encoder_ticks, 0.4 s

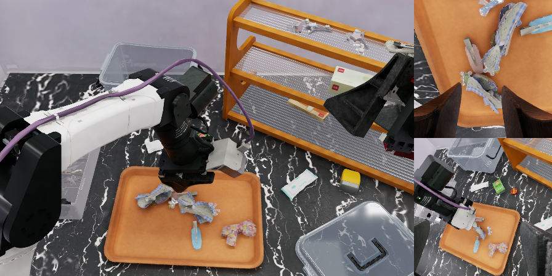R joints 5 47 63 -30 -21 27, 261 -205 362, 88 43 -21, 28 -82 -49, 92. L joints -37 119 99 -62 13 63, 331 46 86, -1 -28 -96, -98 19 -4, 39. Camera -115 -3 734, 65 0 -76, 1 -100 0
2103,2581,2769,1709,1808,2350,92,1627,3400,3177,1346,2201,2769,39

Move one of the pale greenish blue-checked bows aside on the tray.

2103,2581,2769,1709,1808,2350,92,1596,3422,3217,1288,2213,2822,40
